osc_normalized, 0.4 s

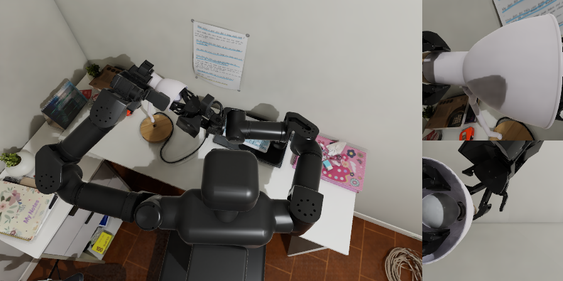R 442 218 307, 49 82 29, 86 -51 1, 59. L 494 305 338, 79 -4 -61, -50 54 -68, 49. Camera -164 47 1064, 47 1 -88, 3 -100 1

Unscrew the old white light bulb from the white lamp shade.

[0.000, 0.000, 0.000, 0.005, 0.000, -0.010, 0.18, 0.000, 0.000, 0.000, 0.000, 0.000, 0.000, 0.43]
